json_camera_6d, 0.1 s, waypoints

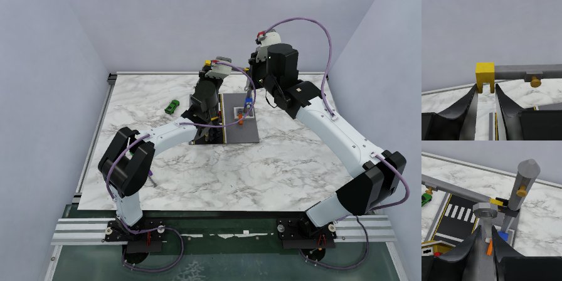R 136 -226 728, -26 -63 74, 96 -25 12, 10. L -15 -249 769, -1 -94 35, 96 9 26, 18. Camera 840, 0 -49 -87
{"right": {"position": [0.136, -0.226, 0.728], "rotation": [-0.109, -0.737, -0.667, 0.960, -0.251, 0.121], "gripper": 0.010}, "left": {"position": [-0.015, -0.249, 0.769], "rotation": [0.272, -0.341, -0.900, 0.962, 0.086, 0.259], "gripper": 0.018}}

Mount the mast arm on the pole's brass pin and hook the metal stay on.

{"right": {"position": [0.136, -0.226, 0.728], "rotation": [-0.105, -0.735, -0.670, 0.961, -0.249, 0.123], "gripper": 0.000}, "left": {"position": [-0.013, -0.248, 0.770], "rotation": [0.278, -0.349, -0.895, 0.960, 0.111, 0.255], "gripper": 0.000}}
